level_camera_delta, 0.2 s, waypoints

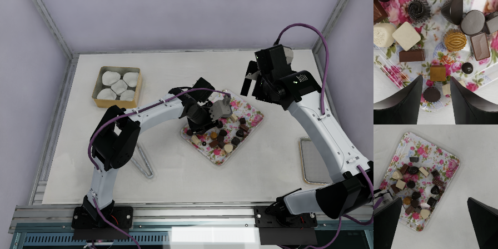R 215 690 498, 9 72 68, 96 11 -24, 87. L 35 900 487, 45 89 12, 21 2 -98, 35. Camera 948, -2 87 49, 100 2 0

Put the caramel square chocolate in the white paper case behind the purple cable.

L498513499497500502499
